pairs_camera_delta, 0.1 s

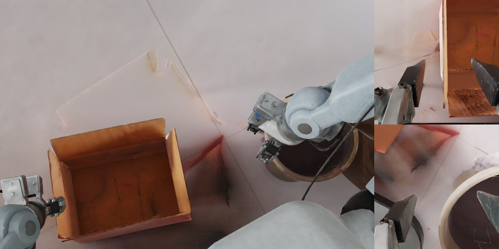R 195 54 1162, -13 26 96, 51 -81 29, 73. L -333 190 1127, -6 0 100, 98 -20 6, 53. Camera 1446, 0 -25 -97

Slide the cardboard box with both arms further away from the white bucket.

R: position x=-33 y=+15 z=-3 rotation rx=+0.7 ry=-0.1 rz=+7.8 grip=-7 | L: position x=+0 y=+0 z=+0 grip=-1
